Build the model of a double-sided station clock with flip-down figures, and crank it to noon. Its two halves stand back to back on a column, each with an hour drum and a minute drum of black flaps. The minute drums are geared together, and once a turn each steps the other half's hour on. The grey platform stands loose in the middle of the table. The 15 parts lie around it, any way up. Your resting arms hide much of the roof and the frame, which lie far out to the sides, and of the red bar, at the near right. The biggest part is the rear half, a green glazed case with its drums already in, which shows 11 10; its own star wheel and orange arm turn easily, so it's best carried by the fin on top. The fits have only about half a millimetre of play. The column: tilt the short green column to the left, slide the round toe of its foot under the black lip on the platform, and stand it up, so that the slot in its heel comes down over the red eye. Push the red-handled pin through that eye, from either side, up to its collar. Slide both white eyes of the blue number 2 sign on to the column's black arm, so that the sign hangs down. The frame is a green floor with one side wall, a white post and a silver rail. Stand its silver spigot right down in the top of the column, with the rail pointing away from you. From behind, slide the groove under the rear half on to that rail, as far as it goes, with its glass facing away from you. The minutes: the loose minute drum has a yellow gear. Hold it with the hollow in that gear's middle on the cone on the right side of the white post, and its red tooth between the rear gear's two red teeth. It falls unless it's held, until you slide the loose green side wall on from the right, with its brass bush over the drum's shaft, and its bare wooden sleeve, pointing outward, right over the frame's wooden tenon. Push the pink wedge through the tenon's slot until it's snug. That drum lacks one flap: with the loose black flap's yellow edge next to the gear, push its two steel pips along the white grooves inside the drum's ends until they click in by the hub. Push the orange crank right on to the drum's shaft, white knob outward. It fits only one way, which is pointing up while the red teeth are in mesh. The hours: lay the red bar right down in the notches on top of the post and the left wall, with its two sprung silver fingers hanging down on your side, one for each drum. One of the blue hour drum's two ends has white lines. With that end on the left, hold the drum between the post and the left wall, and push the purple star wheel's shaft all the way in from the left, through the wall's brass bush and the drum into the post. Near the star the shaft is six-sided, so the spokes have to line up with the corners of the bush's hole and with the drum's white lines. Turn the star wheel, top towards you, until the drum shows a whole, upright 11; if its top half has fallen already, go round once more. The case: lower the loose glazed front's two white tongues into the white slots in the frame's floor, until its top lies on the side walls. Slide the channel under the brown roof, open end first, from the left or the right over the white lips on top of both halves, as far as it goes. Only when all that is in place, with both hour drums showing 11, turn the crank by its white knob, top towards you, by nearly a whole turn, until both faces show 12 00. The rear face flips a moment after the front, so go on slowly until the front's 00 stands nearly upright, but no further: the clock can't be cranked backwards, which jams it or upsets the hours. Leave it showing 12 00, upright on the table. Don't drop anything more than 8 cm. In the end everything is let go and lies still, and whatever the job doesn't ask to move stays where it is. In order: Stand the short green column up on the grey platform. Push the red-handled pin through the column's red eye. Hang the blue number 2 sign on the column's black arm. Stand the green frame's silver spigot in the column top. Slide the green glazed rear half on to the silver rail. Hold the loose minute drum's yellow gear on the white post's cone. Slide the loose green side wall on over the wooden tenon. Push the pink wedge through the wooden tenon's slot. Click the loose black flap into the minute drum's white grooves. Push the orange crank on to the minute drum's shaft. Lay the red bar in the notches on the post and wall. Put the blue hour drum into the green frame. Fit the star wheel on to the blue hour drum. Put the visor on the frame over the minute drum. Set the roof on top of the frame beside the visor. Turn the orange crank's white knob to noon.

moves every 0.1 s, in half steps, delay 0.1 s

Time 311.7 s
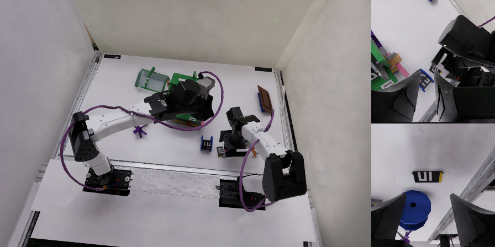C562 R552721333502600499506499400077 L532671354577550539560466427025

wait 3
R499510502
R499518502501498498500
R499526502
R499530504
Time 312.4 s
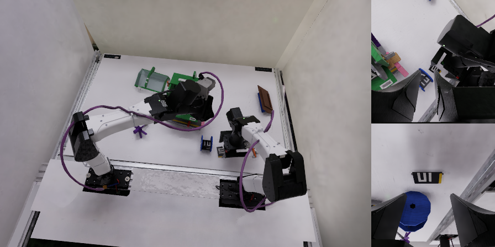C562 R552722333502600499506499400077 L533671354577550539559466427025

R500524506
R500524506
R500522506
R501524504
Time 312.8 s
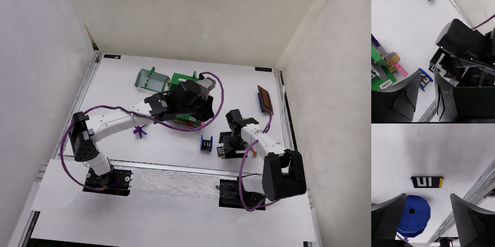C562 R552725333502600500506500400077 L533671354577550539559466427025

R501526503
R501526504
R501526504
R501520504
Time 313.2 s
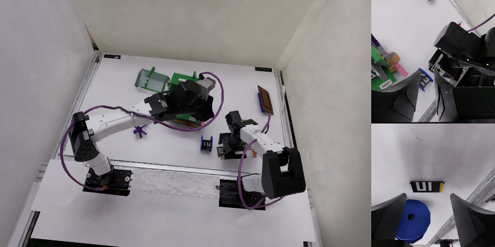C562 R552728333502600500506500400077 L533671354577550539559466427025

R501514504
R501510503
R499508502
R501508498
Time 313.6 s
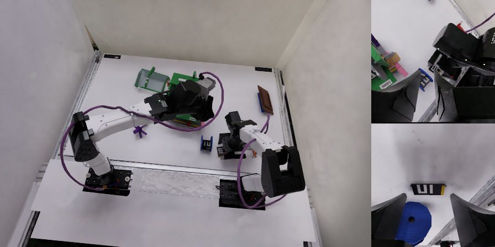C562 R552729334502600501506500400077 L533671354577550539559466427025

R501508498
R501508498
R503506499
R502502501
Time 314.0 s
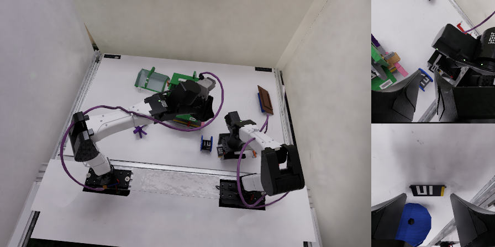C562 R551730334502600499507499400077 L533671354577550539559466427025

hold
hold
R502502501
R502506501
